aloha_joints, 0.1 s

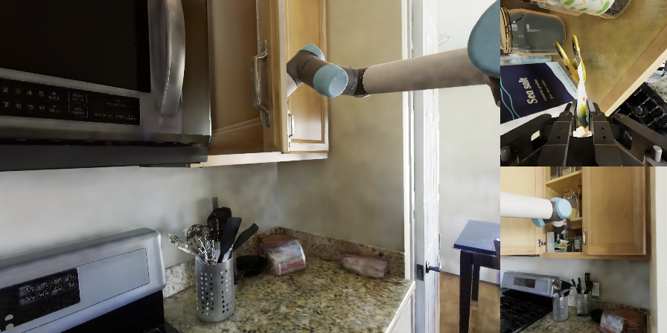R joints -197 -77 68 -116 -52 48, 730 71 599, 61 46 -64, -52 -39 -76, 11. Camera 178 614 497, 69 -72 -4, -72 -69 -3
[-3.445, -1.346, 1.196, -2.025, -0.901, 0.836, 0.12]

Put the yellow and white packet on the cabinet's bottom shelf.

[-3.440, -1.341, 1.194, -2.029, -0.903, 0.838, 0.00]
